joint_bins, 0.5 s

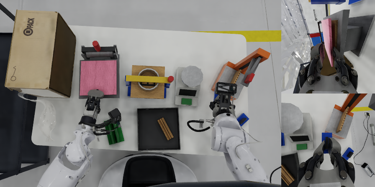R joints -74 -64 70 -110 -79 36 53, 416 -289 135, 67 -22 -71, -18 -98 13, 8. L joints 75 -53 -59 -97 150 3 -18, 448 211 139, 92 -21 -32, -31 5 -95, 25. Camera 300 40 983, 17 0 -99, -3 -100 0

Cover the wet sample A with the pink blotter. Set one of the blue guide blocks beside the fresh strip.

162 79 133 171 66 165 159 0 142 145 122 96 110 95 115 60
